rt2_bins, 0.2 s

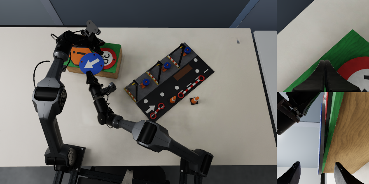R 395 226 113, 90 43 2, 2 1 -100, 47. L 569 182 131, 44 -51 -74, -75 -66 1, 0. Camera 43 -14 970, 30 0 -95, 4 -100 1

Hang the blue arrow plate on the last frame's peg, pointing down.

0 132 130 128 128 128 128 138 128 128 128 128 128 128 255
